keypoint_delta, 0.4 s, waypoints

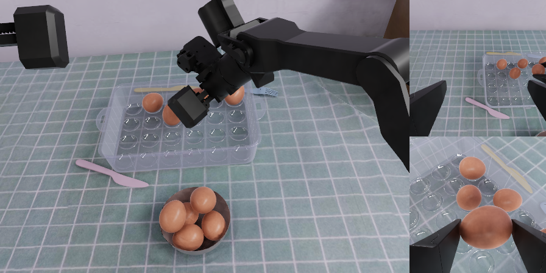R -50 440 506, -50 75 43, 64 -1 76, 50. L -257 221 365, 0 64 77, 100 0 0, 86. Camera 534, -6 74 67, 100 8 0

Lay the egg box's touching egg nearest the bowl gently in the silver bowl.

R459466371528523483534533463 L500500500500500500500500500
